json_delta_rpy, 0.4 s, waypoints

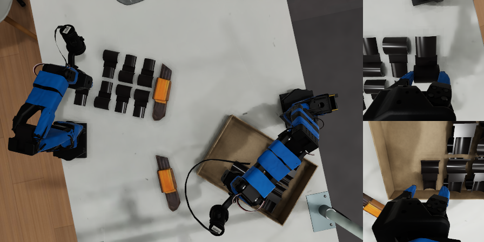R -157 -107 65, -1 2 -100, -64 -77 -1, 49. L 152 256 44, 0 0 -100, 35 94 0, 41. Camera 1 4 710, 2 0 -100, -14 -99 -1

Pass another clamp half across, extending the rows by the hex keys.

{"right": {"position": {"x": -0.4, "y": -4.5, "z": -4.3}, "rotation": {"roll": -0.6, "pitch": -0.4, "yaw": 1.0}}, "left": {"position": {"x": 0.0, "y": 0.0, "z": 0.5}, "grip": 0.16}}
